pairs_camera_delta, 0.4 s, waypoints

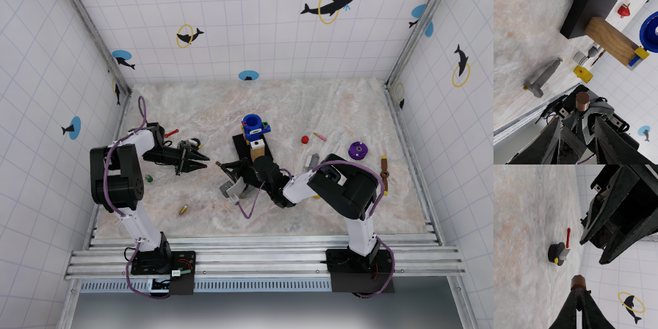R -75 9 963, -84 -27 46, -23 -58 -78, 5. L -142 -8 968, 92 17 35, 30 -88 -36, 25. Camera 945, -4 -49 -87

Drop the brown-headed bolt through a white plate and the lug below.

R: position x=+1 y=+3 z=+3 rotation rx=-0.6 ry=+0.3 rz=-0.2 grip=-4 | L: position x=+0 y=+0 z=+0 rotation rx=+0.0 ry=-0.1 rz=+0.1 grip=-1
